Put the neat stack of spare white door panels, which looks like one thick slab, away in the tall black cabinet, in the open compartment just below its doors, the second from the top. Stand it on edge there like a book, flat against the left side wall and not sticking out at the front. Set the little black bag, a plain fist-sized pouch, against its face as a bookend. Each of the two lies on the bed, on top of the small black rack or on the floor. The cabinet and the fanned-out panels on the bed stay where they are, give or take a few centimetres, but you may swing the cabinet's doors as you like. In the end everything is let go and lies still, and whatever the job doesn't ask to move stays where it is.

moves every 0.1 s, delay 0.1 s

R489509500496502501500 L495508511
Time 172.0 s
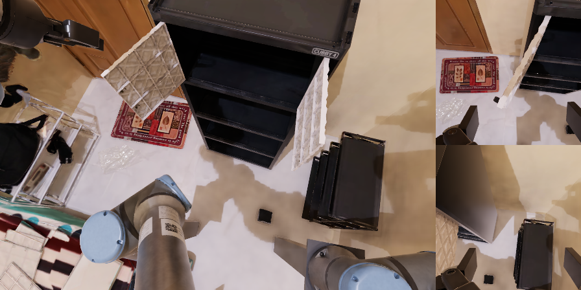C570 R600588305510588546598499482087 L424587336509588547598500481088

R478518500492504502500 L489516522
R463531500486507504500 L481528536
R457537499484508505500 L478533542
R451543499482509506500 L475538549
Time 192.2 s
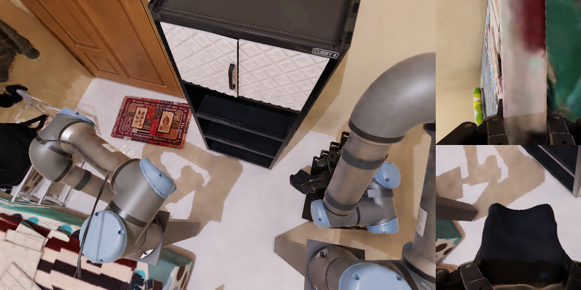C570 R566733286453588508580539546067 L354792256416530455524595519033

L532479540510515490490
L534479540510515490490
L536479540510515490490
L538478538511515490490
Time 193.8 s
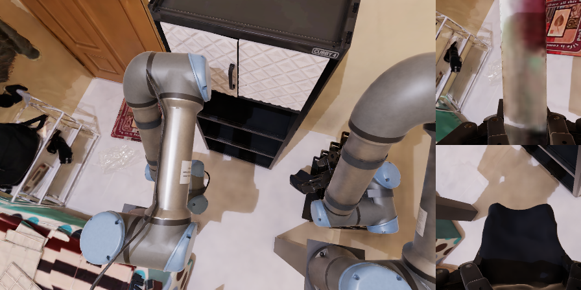C570 R566733286453588508580539546067 L417762304441562552579556524033

L548479514518516495490
L547479510519517495490
L546478508519516495490
L544478506520516496490
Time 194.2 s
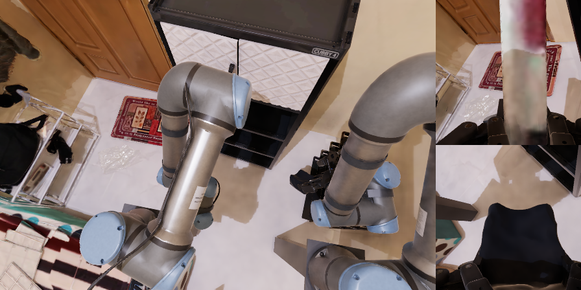C570 R566733286453588508580539546067 L435755309458550576587545518033

L543478504519515496490
L538479503518514497490
L535480504517512497490
L526483504514509498490
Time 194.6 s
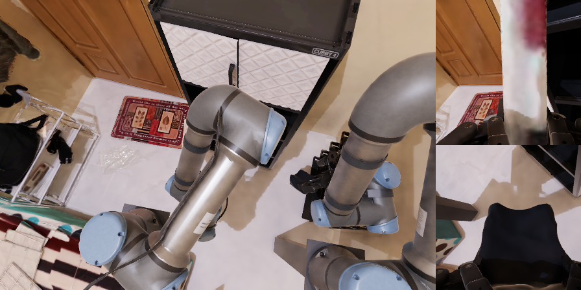C570 R566733286453588508580539546067 L451747311477531592593536511033

L521486504511507499490
L510492502506503500490
L503497500
hold
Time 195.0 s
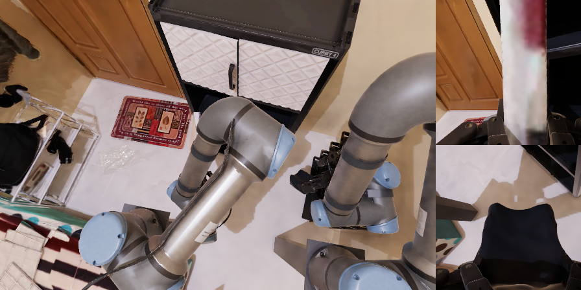C570 R566733286453588508580539546067 L457743312485520597594533508033

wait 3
L503495504501500499490
L506489509503500499490
L512480516506501498490
L514476520508501498490
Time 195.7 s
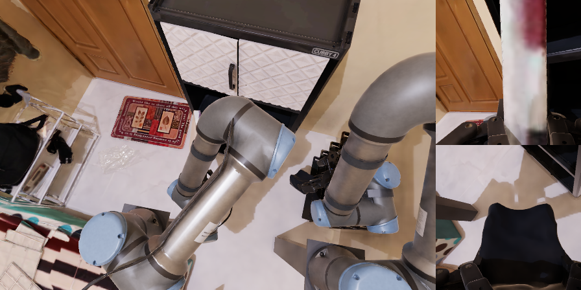C570 R566733286453588508580539546067 L459740314485517597594532509033

L516470524509502497490
L517467526510502497490
L516465528510503497490
L515465528510503497490
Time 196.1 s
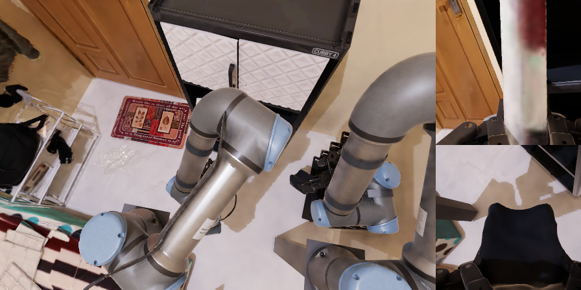C570 R566733286453588508580539546067 L464730322487507599596528510033

L512468530509505496490
L512470531509506495490
L508481536507507495490
L506490539505507495490
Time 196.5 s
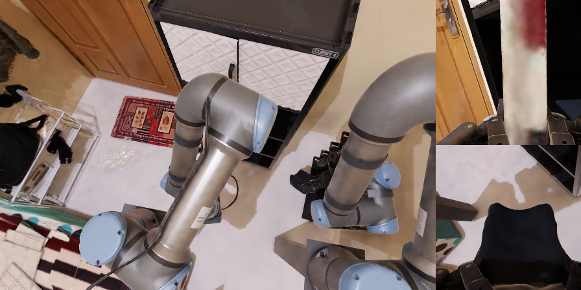C570 R566733286453588508580539546067 L469719333494496600597522507033

L503499542504507495490
L502502542503508494490
L501504542503508494490
L500504543502508494490
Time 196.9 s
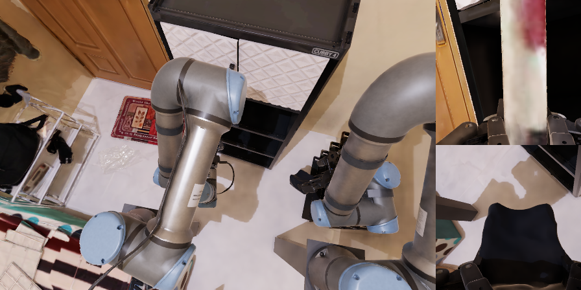C570 R566733286453588508580539546067 L471718348502491600599515499033

L500505543502508495490
L498504543502508495490
L498503543503508495490
L497503543503508495490
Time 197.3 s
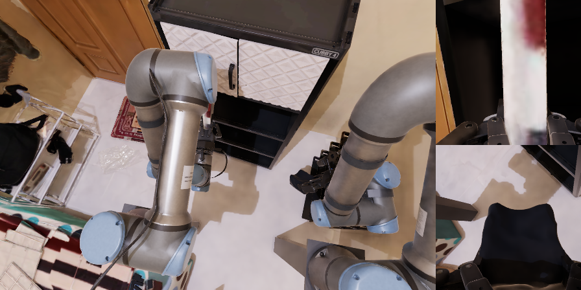C570 R566733286453588508580539546067 L470720364512489599599508489033

L497504543502510495490
L496505543501511495490
L496506539501508495490
L497506536501505496490
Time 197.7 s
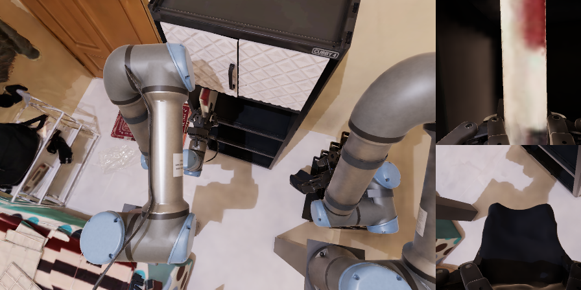C570 R566733286453588508580539546067 L469722379523486596597502477033

L499506530500500498490
L501506526500497500490
L502505519500495500490
L502503516501497500490
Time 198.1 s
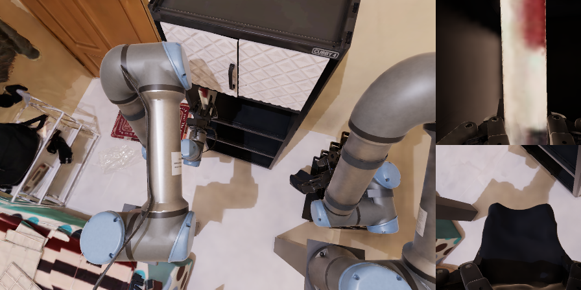C570 R566733286453588508580539546067 L469725389522485596597500478033

L501507509
L500509505
L500507501500500500514
L500503500500500500514
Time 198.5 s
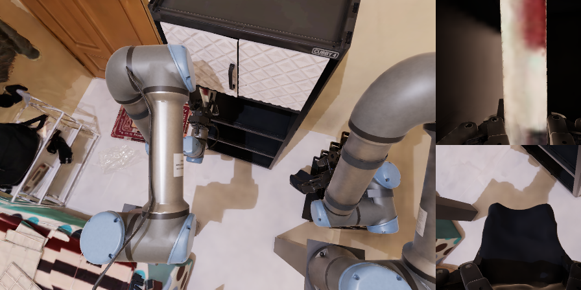C570 R566733286453588508580539546067 L470727393520484597598500479033

L501500500500500500514
L501500500499500500507
L501500499
L500500500
